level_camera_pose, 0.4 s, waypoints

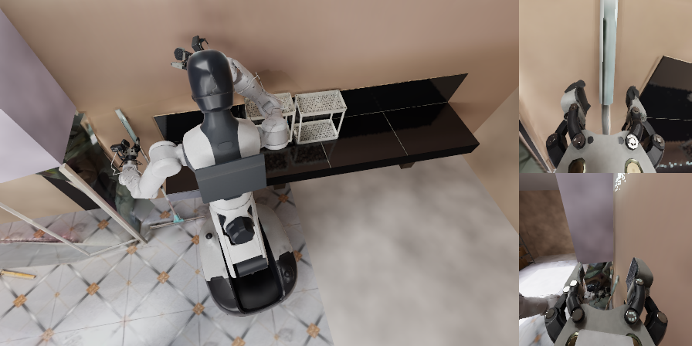R -389 759 1092, -96 -29 -2, -3 4 100, 80. L -791 1305 1083, -10 -23 97, 97 -23 5, 69. Camera 1480, -1 84 54, 100 1 0
R403690523404471498497504600080 L302826521490477597597477505069

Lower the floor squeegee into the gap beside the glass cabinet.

L303819505490478597597477505070
